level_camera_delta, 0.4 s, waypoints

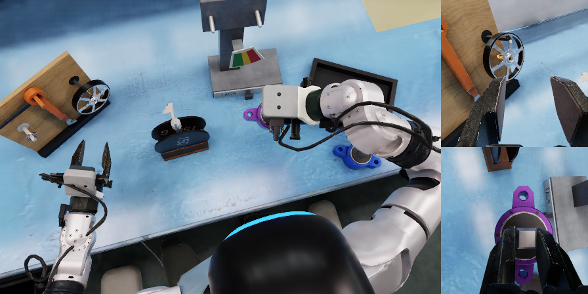R 101 543 226, -51 83 23, 1 -26 97, 16. L -253 592 173, 2 8 100, 97 24 -4, 38. Camera 720, 0 96 28, 100 0 0

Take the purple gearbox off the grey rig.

R542575455474502500484 L474504515517468495500
